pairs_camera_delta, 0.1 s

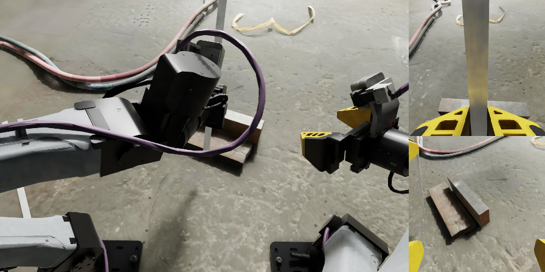R 211 -16 438, -51 -34 79, 84 -41 36, 93. L 13 -90 483, 34 -47 81, 94 25 -25, 14. Camera 562, -2 -57 -82

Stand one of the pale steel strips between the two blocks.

R: position x=-8 y=+0 z=-8 rotation rx=+1.5 ry=-1.0 rz=-0.7 grip=+1 | L: position x=+30 y=-19 z=-20 rotation rx=+12.3 ry=+3.5 rz=-2.8 grip=-14
